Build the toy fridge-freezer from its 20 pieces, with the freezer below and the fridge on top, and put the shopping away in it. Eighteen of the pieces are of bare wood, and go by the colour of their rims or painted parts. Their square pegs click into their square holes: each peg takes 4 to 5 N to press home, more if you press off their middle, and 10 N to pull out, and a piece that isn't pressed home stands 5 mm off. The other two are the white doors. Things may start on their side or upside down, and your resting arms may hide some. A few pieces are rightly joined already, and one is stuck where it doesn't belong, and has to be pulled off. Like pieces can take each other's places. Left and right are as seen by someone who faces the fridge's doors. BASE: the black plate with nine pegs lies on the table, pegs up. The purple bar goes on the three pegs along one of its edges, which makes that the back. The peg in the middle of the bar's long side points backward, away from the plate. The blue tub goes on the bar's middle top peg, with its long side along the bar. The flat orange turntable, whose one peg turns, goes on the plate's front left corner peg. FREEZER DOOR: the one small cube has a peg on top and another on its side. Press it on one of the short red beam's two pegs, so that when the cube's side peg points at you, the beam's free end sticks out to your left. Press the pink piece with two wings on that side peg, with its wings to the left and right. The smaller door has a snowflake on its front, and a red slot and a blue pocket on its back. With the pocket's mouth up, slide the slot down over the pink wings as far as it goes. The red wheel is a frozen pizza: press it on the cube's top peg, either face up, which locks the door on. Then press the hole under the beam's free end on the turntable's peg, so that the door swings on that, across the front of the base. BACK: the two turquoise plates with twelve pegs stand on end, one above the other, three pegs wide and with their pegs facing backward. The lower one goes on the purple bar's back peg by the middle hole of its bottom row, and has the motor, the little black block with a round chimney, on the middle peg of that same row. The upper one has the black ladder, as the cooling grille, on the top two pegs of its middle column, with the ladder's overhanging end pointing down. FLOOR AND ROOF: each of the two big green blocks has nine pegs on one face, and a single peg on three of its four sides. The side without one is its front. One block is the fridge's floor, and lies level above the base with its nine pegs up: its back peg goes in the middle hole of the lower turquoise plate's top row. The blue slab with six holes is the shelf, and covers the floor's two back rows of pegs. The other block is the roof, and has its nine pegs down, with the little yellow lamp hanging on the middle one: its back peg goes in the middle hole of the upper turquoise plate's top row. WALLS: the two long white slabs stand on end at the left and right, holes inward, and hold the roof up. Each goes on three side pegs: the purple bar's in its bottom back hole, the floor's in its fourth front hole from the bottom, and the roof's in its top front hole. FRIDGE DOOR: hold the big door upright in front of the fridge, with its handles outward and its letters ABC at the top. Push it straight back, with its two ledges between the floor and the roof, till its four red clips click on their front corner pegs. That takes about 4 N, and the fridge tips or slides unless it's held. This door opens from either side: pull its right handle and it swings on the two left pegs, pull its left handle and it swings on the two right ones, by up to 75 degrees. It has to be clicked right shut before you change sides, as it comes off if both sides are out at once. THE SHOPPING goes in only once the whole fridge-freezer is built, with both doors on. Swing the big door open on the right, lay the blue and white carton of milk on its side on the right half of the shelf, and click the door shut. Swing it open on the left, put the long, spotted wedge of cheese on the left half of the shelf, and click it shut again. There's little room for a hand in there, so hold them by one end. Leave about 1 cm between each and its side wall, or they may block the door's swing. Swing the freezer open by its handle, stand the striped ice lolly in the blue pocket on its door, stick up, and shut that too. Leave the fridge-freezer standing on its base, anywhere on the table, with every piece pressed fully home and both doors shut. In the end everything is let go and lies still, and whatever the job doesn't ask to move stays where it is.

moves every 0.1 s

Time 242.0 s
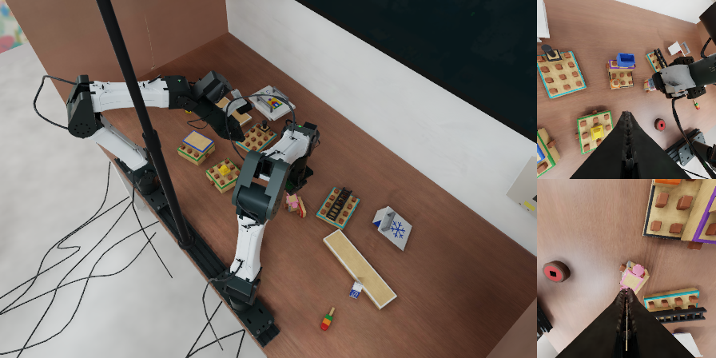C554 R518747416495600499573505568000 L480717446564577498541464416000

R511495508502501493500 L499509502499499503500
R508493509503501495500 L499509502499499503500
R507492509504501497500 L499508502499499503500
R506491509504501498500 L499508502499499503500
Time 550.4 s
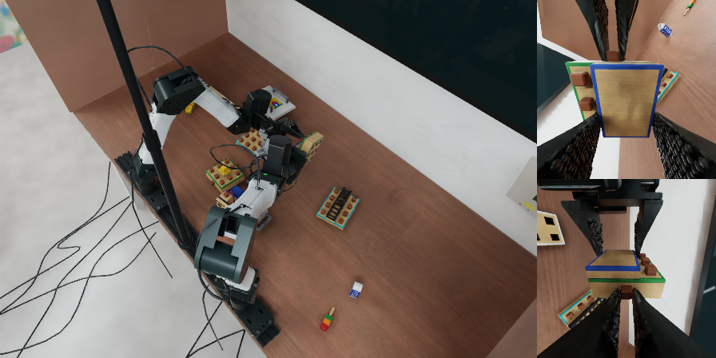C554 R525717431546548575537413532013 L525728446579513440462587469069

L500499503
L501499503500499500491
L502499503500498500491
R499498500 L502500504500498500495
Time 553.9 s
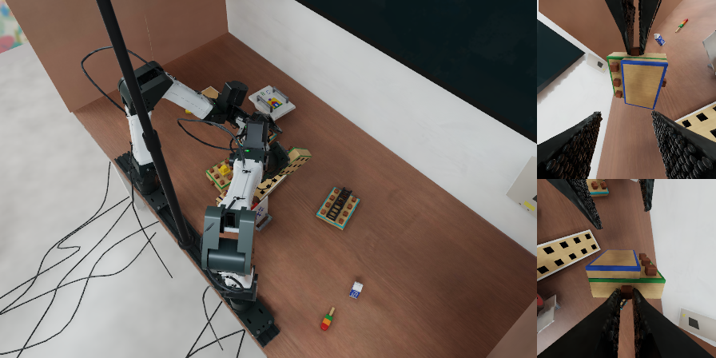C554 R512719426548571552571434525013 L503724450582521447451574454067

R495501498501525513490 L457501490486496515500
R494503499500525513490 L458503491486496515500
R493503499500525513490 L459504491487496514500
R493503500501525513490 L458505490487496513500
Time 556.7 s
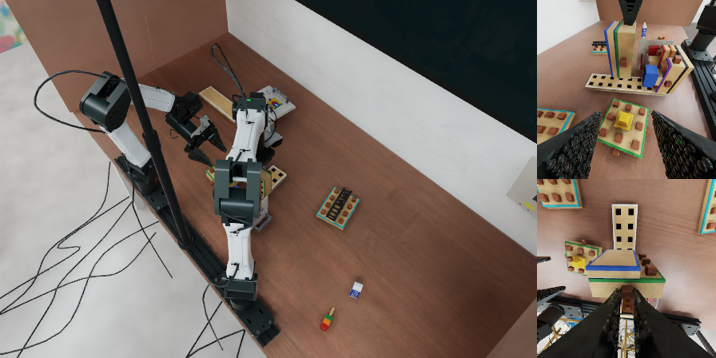C554 R490726423500600506577504437013 L458740446573548451444502417067

R499519491493500501490 L498499491497501498500
R499518492494500501490 L498499491497501498500
R500517492494500501490 L498499491497501498500
R500517491493500501490 L498499491497501498500
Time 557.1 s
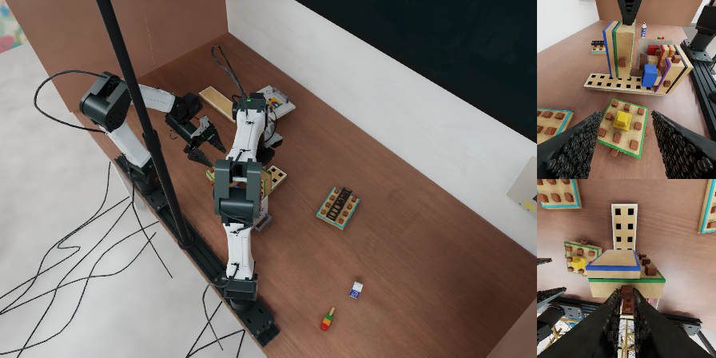C554 R490726423500600506577504436013 L458740445573548451444501417067

R499517491493500501490 L499498493498501497500
R499517491494500501490 L500496496498501497500
R500517491494500501490 L501496497499501497500
R500517491493499501490 L501496499500501497500
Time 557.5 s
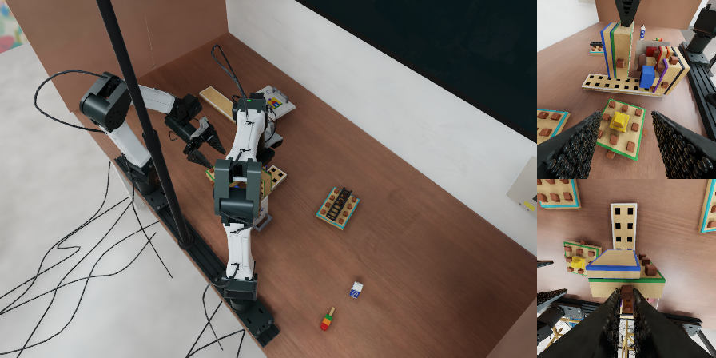C554 R490726423500600506577504436013 L458740444573546450444500417067

R499516492494499501490 L501497499
R499516492494499501490 L501497499
R499516492494499501490 L501497499
R500516492494499501490 L501497499
R500516492494499501490 L501497499
R500514493495499501490 L501497499
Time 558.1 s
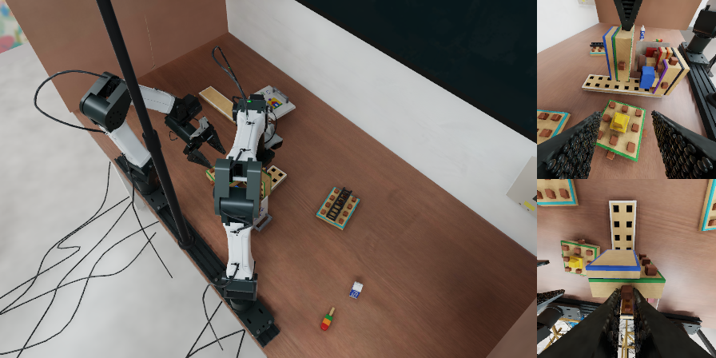C554 R490727422500600505577503436013 L458740444573546450444500417067

R500512494495499501490 L500498499
R500511494495499501490
R500511494496499501490
R500510495496499501490
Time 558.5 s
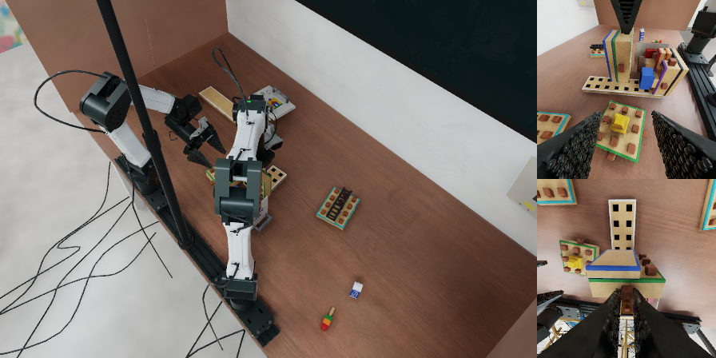C554 R490728422500600504577502436013 L458740444574545449443501418067

R500510494496499500490
R500510494496499500490
R500510494496499500490
R500510494496499501490
R500510494496499501490
R500510494496499501490
R500510494496499501490
R500510494496499500490
R500510494496499500490
R500510494496499500490
R500510494496499501490
R500510494496500501490
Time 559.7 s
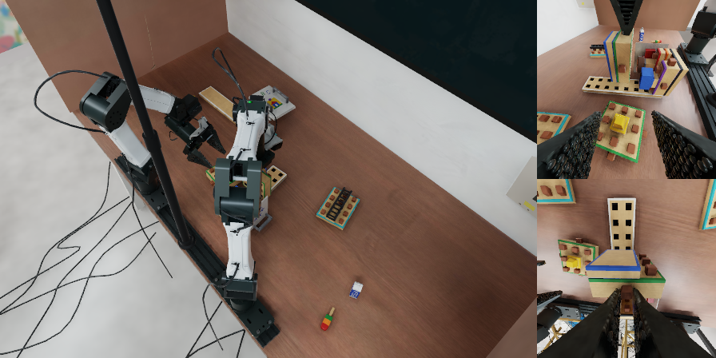C554 R490728422500600503577502436013 L458740444574545449443501418067

R500509496497499501490
R500508496497499501490
R500508496497499500490
R501508496497499500490
R501508496497499500490
R500508497497499501490
R500507497497499501490
R500507497497499501490
R500507497
R501507497
R501506497
R501506497
R501506497
R501506497
R501506497
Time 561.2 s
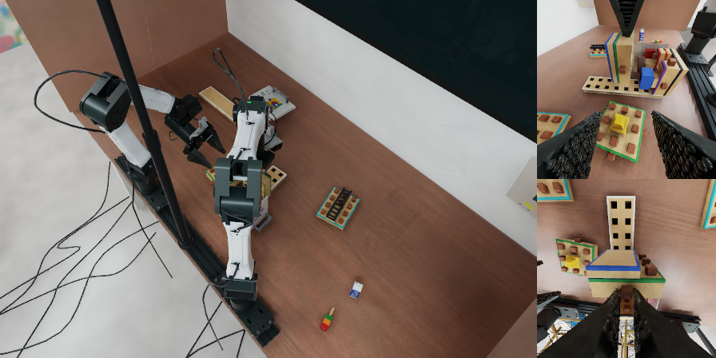C554 R490729422500600503577502436013 L458740444574545449443501418067

R501506497
R501504497
R501503497
R501502498
R501502498
R501501498
R501502498
R501502498
R501501498
R501501498
R501501498
R501502497501500500490
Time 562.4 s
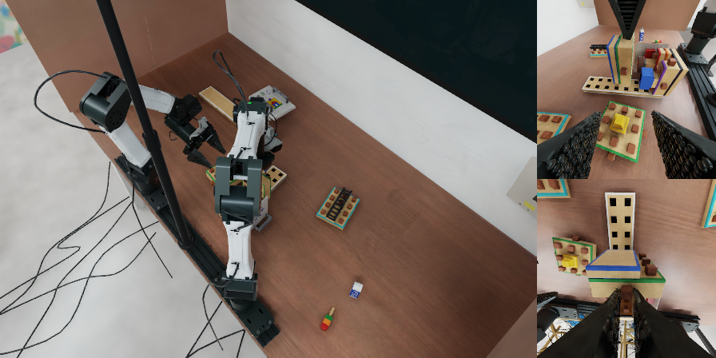C554 R490730421500600501577501436013 L458740444574545449443501418067

R501502495
R500504497
R499502499
R499501501
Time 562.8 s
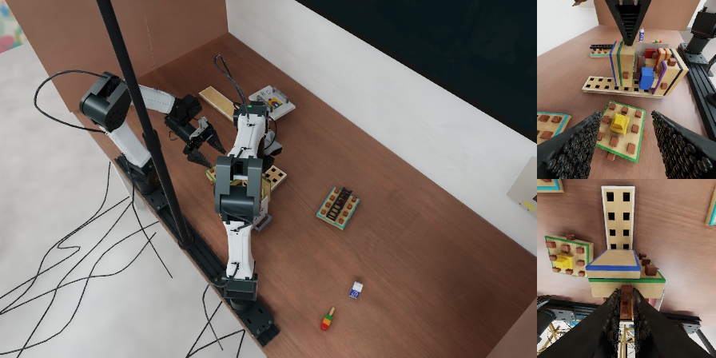C554 R490733421499600500577500436013 L458740444574545449443501418067

R498501500
R498501501
R498501501
R498501501
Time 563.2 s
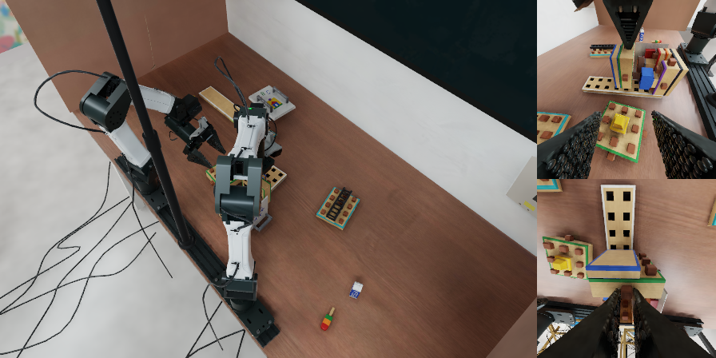C554 R490735421500600500577501436013 L458740444574545449443501418067

R498500500
R498499500
R498498500
R499497500
R499497500
R498497500
R498497500
R498497500
R499496500
R499496501
R498496501
R498496501
R499496501
R499496501
R499496501
R498496501
R498496501
R499496500
R499496500
R499496500
R499496500
R499496500
R499496500
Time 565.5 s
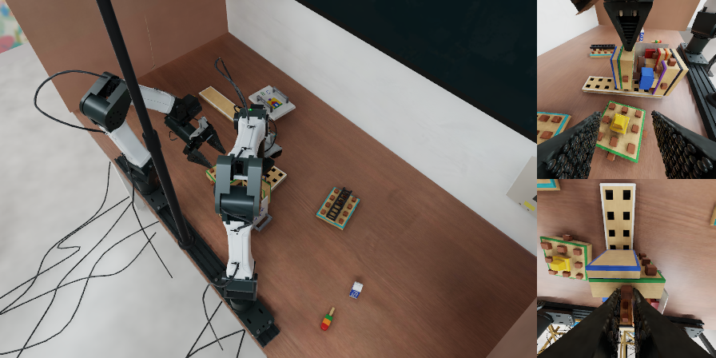C554 R490736421500600500577500436013 L458740444574545449443501418067

R500496500
R500496501
R500496501
R500497500
R500497500
R500497500
R500497500
R499498501500500500490
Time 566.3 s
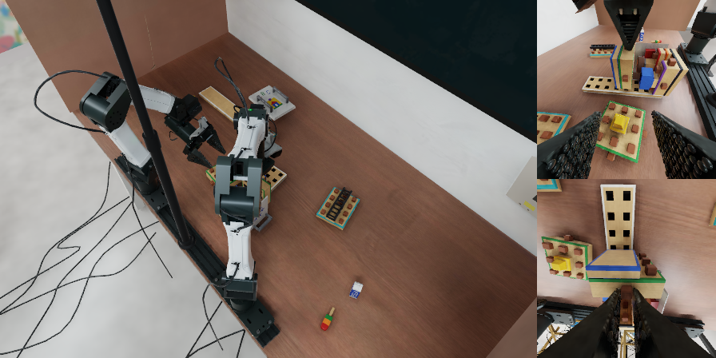C554 R490735421500600501577501436013 L458740444574545449443501418067

R498500501
R498501502
R497502502
R497502502
R498502502
R499502502
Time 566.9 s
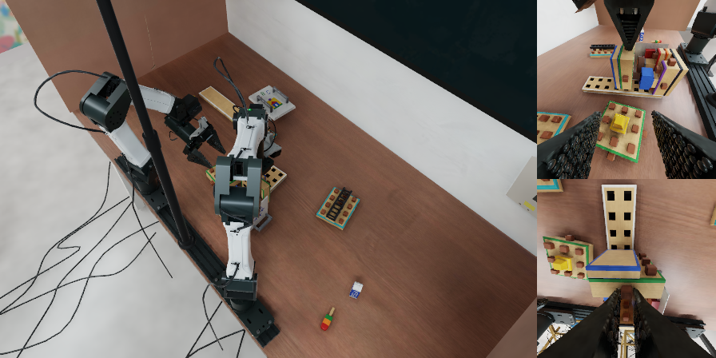C554 R490735421500600501577501436013 L458740444574545449443501418067

R499502502
R499502502
R499502502
R499502502
R499502502
R500502501
R500501501
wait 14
R501500501
R502502500
R502503499
R503503499
R503503499
R503503499
R501504499
R500504499
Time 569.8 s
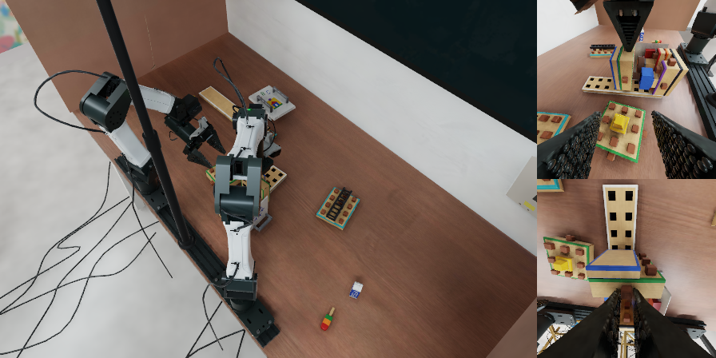C554 R489736421500600501577501436013 L458740444574545449443501418067

R501505499
R502505498
R502505498
R501505497
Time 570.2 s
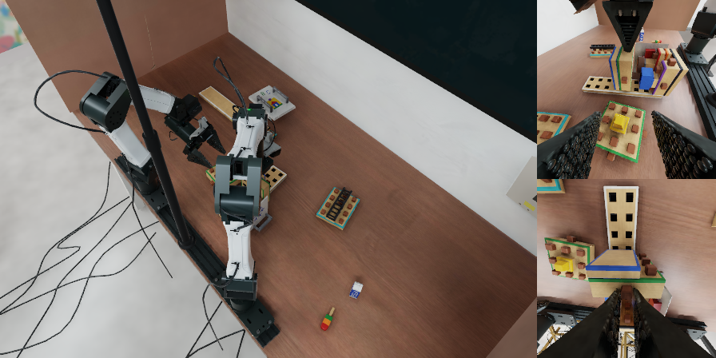C554 R489736422500600502577502436013 L458740444574545449443501418067

R501505497
R501505496
R501505496
R500505496
R500505495
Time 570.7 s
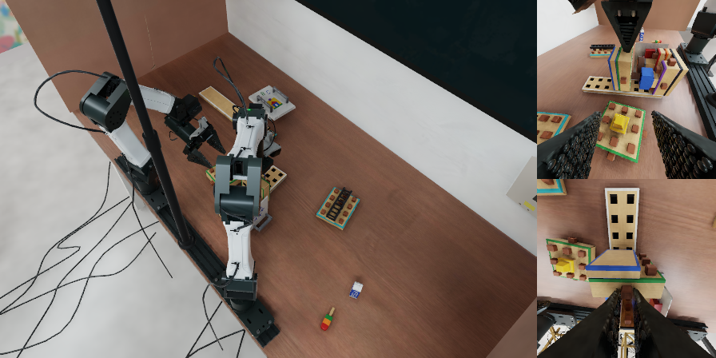C554 R489736422500600502577502436013 L458740444574545449443501418067

R500504495
R500504496
R500504496
R500504496
R500504496
R500504496
R500504496
R500503496
R500503496
R500503494497500500490
R499503491496500500490
R499503491496500500490
R500503493
R496502493497500502490
R492502493497499503490
R499502493497500500490
R507502493497501497490
R507502492497501498490
R504502492497501498490
R498502492497500501490
R493503492497499503490
R492502492497499503490
R494503492497499503490
R495502492497500502490
R499502492497500501490
R502502491496501499490
R505502491496501498490
R506502491497501498490
R501502491496500499490
R498503491496500501490
R497503491496500501490
R497503491496500501490
R497503491496500501490
R498503491496500501490
R498503491496500500490
R499503491496500500490
R499503491496500500490
R499503491496500500490
R499503491496500501490
R499502491496500501490
R498503491496500501490
R498503491496500500490
R498503491496500500490
R499503491496500500490
R499503491496500500490
R499503491496500501490
R499502491496500501490
R498503491496500501490
R498502491496500500490
R498503491496500500490
R499503491496500500490
R499503491496500500490
R499503491496500500490
R499503491496500501490
R499503491496500501490
R498503491496500501490
R501503490496500499490
R504503488495501498490
R504503488495501499490
R503503488495501499490
R499503488495500500490
R495503488495499502490
R501503488495500499490
R508503489495501497490
R508503488495501497490
R507503488495501497490
R501503488495500499490
R496503487494500501490
R495503487494500502490
R496503488495500502490
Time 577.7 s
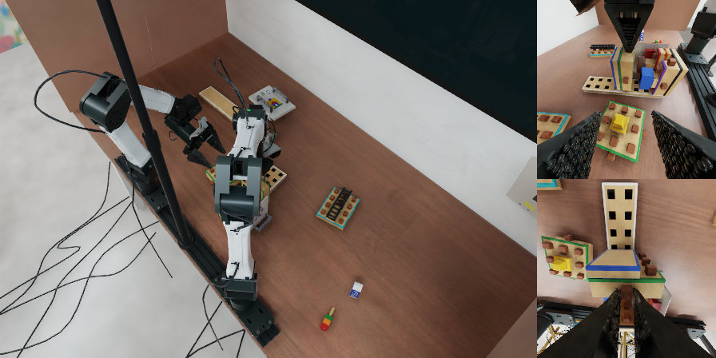C554 R489736421499600501577501436013 L458740444574545449443501418067

R497503490496500501490
R502503490496500499490
R505503490496501498490
R507503490496501497490
R507503490496501497490
R504503490496501498490
R501503489495500499490
R500503489495500499490
R500503490495500499490
R500503490495500499490
R501503490495500499490
R501503490496500499490
R501503490495500499490
R501503489495500499490
R501503490495500499490
R501503490495500499490
R501503490496500499490
R501503490495500499490
R501503489495500499490
R501503490496500499490
R500503490495500499490
R500503489495500499490
R501503490495500499490
R501503490495500499490
R501503490496500499490
R501503490496500499490
R501503489495500499490
R501503489495500499490
R501503490495500499490
R501503490495500499490
R501503490495500499490
R501503490496500499490
R501503490496500499490
R506499498499501497490
R511495505503501495490
R510495505503501495490
R509495504503501496490
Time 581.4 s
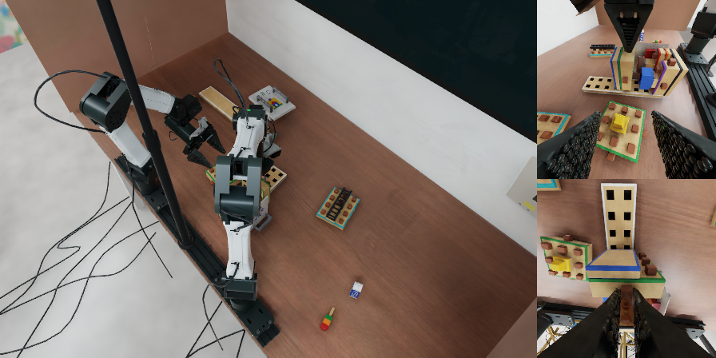C554 R490736421500600501577500436013 L458740444574545449443501418067

R511495502502502495490
R513496501501502494490
R507495503502501497490
R501495505503500499490
R501495505503500499490
R502495504503500499490
R507495503502501496490
R512496502502502494490
R513496502502502494490
R513496502502502494490
R513496502502502494490
R509496503502501496490
R506495504502500497490
R503495505503500498490
R501495505503500499490
R505495504503501498490
R508495504503501497490
R509495504503501496490
R509495504502501496490
R509495504503501496490
R509495504503501496490
R509495504502501496490
R509495504502501496490
R509495504503501496490
R509495504503501496490
R509495504502501496490
R509495504502501496490
R509495504503501496490
R509495504503501496490
R509495504502501496490
R509495503502501496490
R509495504503501496490
R509495504503501496490
R509495504502501496490
R509495503502501496490
R509495504503501496490
R509495504503501496490
R509495504502501496490
R509495503502502496490
R509495504503501496490
R509495504503501496490
R509495503502501496490
R509495503502501496490
R508487504505501496490
R506478504508501496490
R506474505510501495490
R506469504512501495490
R505467504512500496490
R504468504512500496490
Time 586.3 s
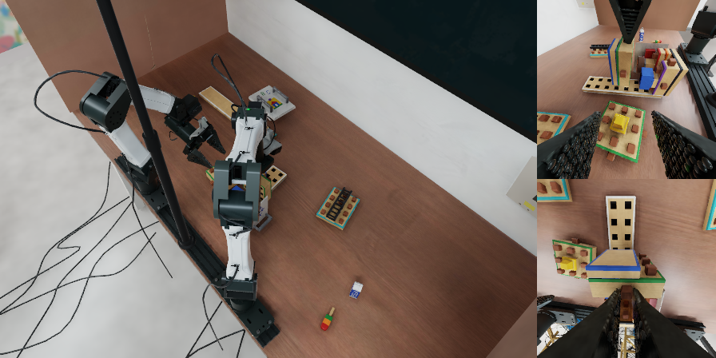C554 R490731421502600507577503436013 L458740444574545449443501418067

R506469499502501499490
R507467494493502502490
R506478501496501501490
R503495513
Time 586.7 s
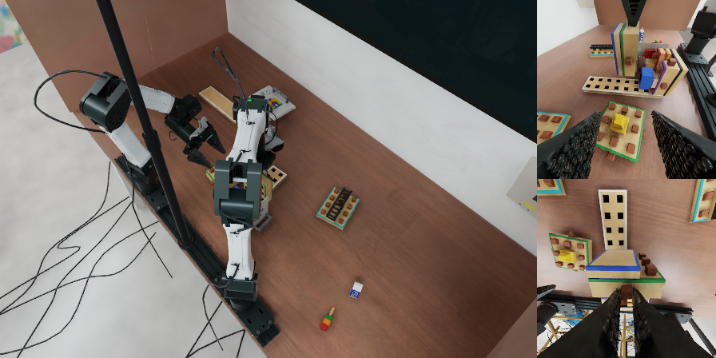C554 R491726418501600498576498435013 L458740444574545449443501418067

R500504509503500500490
R499505506
R498507503
R498507504
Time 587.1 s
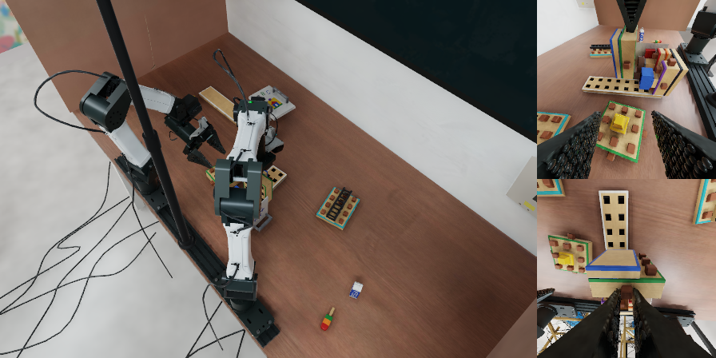C554 R491728419501600499576499435013 L458740444574545449443501418067

R498507505
R498507505
R498507504
R498504504
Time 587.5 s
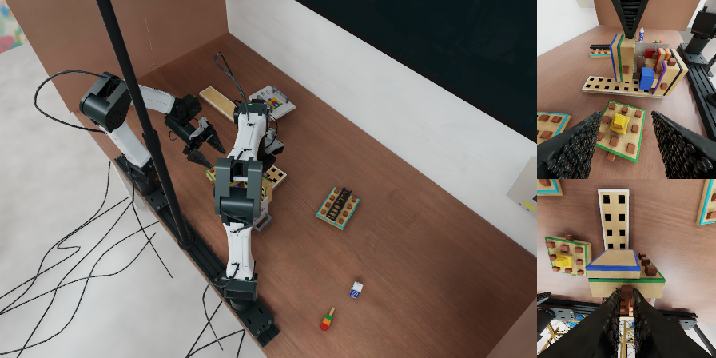C554 R491730419501600499576499435013 L458740444574545449443501418067

R498501504
R498499504
R498499504
R498499504
R498499504
R498499504
R498499504
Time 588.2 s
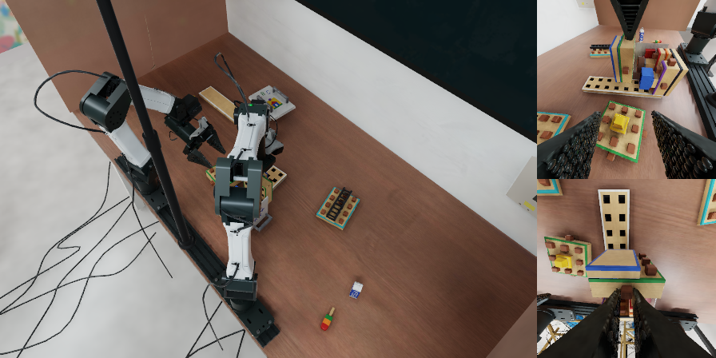C554 R491731420501600500576499436013 L458740444574545449443501418067

R498499503
R499499502
hold
hold
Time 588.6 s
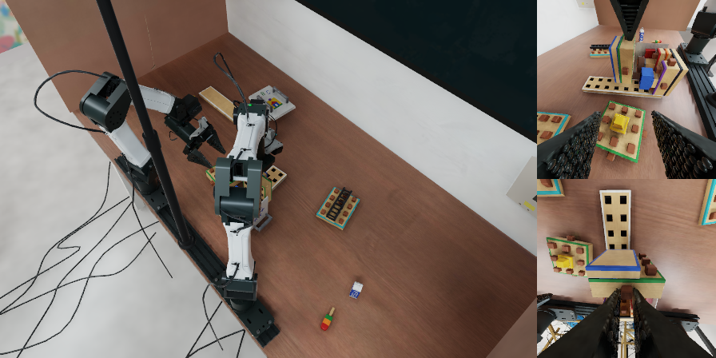C554 R491731420501600500576499435013 L458740444574545449443501418067

hold
R498501502
R497504502
R496507502
R497509500
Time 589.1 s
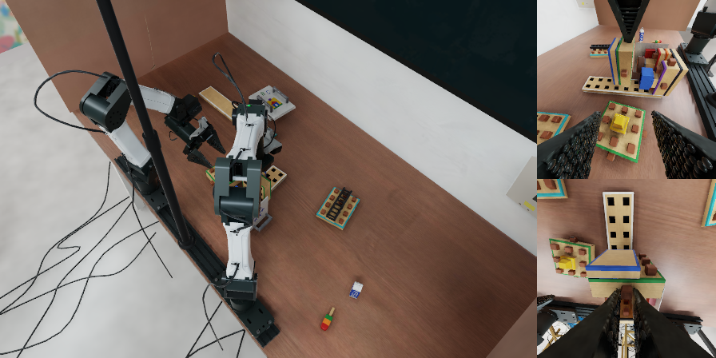C554 R490732421501600502576500435013 L458740444574545449443501418067

R499507499
R499506499
R499506500
R499506500
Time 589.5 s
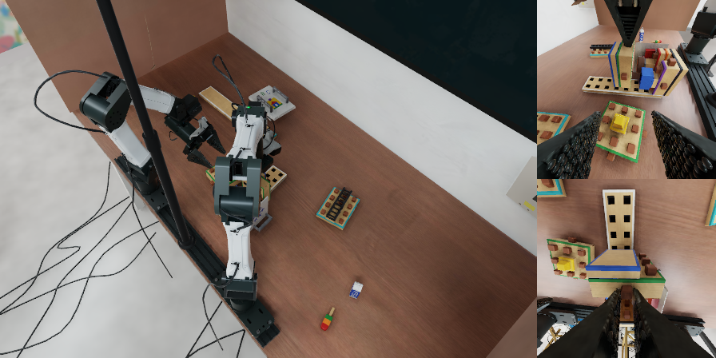C554 R490734421501600501576500435013 L458740444574545449443501418067

R499506499
R500504499
R500502499
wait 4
R499502498
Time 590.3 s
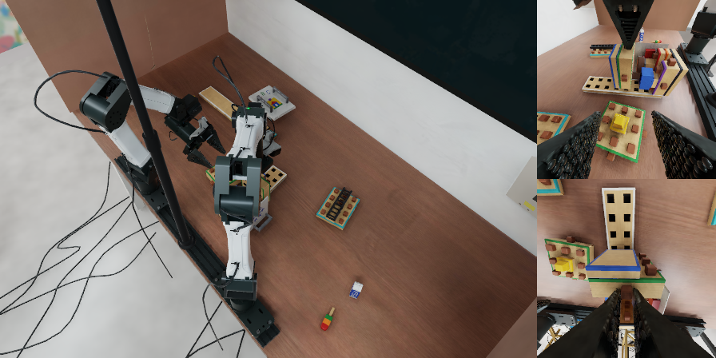C554 R490735421501600501576500435013 L458740444574545449443501418067

R498503497
R498503498
R499502499
hold
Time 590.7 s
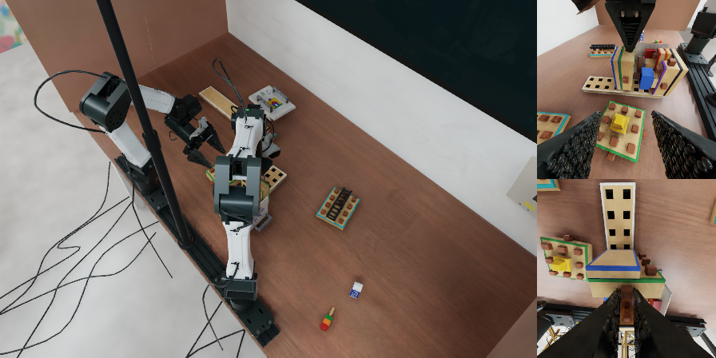C554 R489736421501600500576499435013 L458740444574545449443501418067

R500500500
hold
R500500501
hold
hold
R499501500
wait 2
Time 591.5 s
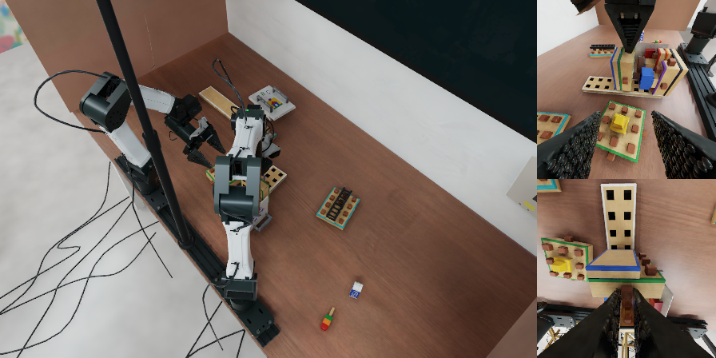C554 R489736421501600501576500435013 L458740444574545449443501418067

R500501499
R501501499
R501502499
R500502499
R499502499
hold
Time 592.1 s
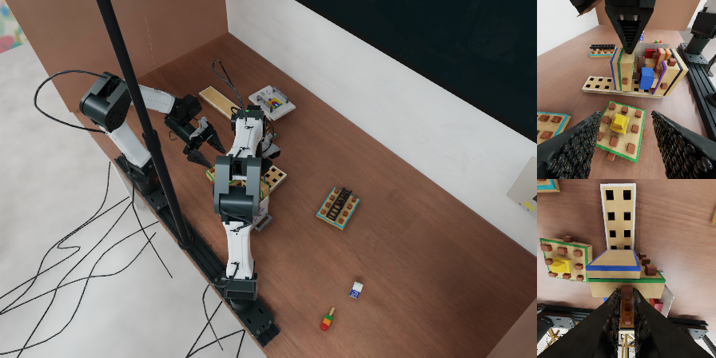C554 R489737421501600501576500435013 L458740444574545449443501418067

R500501499
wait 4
R500511496497500501490
R500521492495500500490
R501522490493501501490
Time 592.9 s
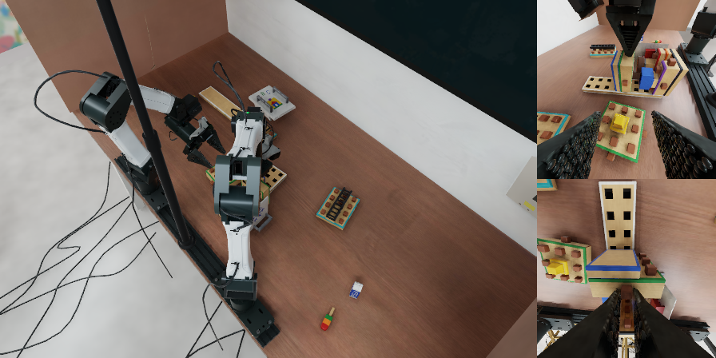C554 R489739421501600501576500435013 L458740444574545449443501418067

R502523488491501501490
R501525486490501501490
R501529484489501501490
R500531483488501501490
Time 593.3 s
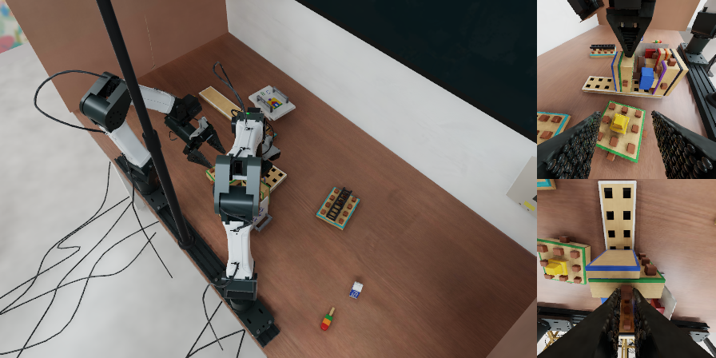C554 R489739421502600501576499435013 L458740444574545449443501418067

R500533481486501501490
R499533481486501501490
R500533481486501501490
R500533481486501501490
R500533481487501501490
R500523487491501501490
R500512493495501500490
R501506496498501500490
R502499500500501500490
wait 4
R500497500500500500520
R500494500500500500520
R500494501501500500516
R501494502
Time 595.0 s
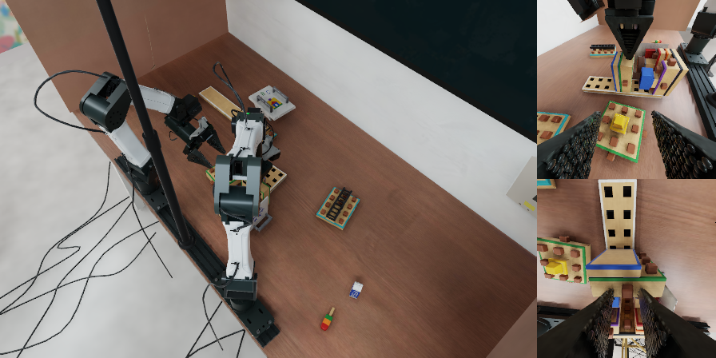C554 R489739421501600501576500435032 L458740444574545449443501418067

R501494503
R501494503
R501494503
R501494503
R501494503
R501494503
R501495503
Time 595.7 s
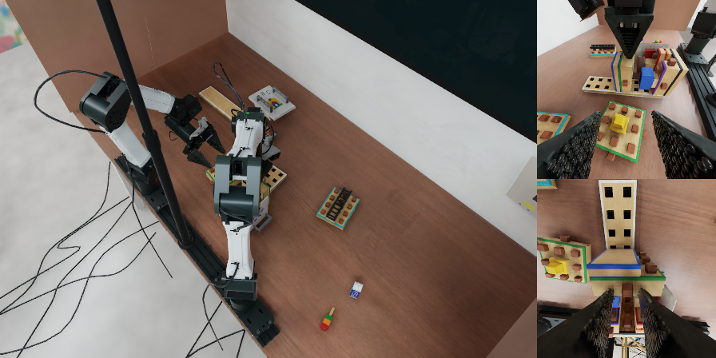C554 R489739421501600501576500435032 L458740444574545449443501418067

R501496502
R500497502
R500496502
R501496502
R501496502
R500497502
R501497502
R501496502
R501497502
R501496502
R500497502
R501496502
R501496502
R500496502
R501497502
R501497502
R499496502 L498486505501496500500
R498497502 L496472510502492499500
R498497502 L496463514505489498500
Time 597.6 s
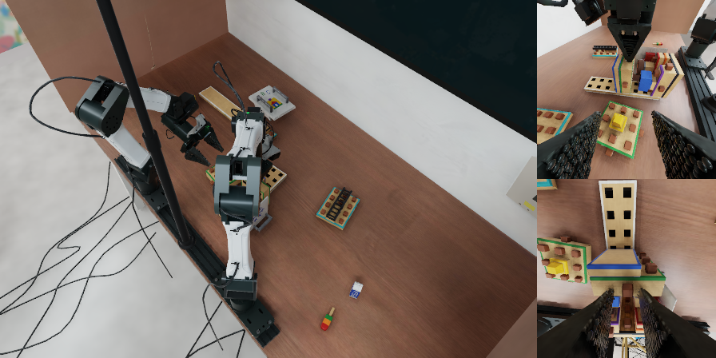C554 R489738421501600501576500435032 L456735445576545453447501415067

R499497502 L493468518504484499500
R499497502 L487476517499480502500
R499497502 L483480518497477503500
R500497502 L483481519497476503500
